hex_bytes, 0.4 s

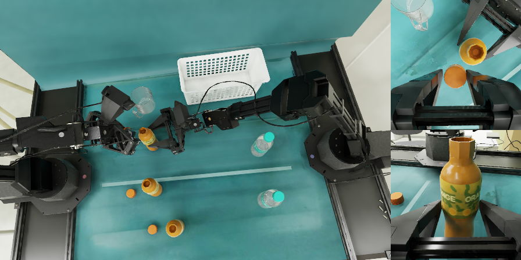R -162 758 248, -95 10 -29, -29 -1 96, 43. L -209 668 237, 25 90 35, 82 -1 -57, 27. Camera 844, -1 94 34, 100 2 0

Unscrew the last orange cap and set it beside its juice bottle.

800800800800800800FFF6747349AD800800800FFF
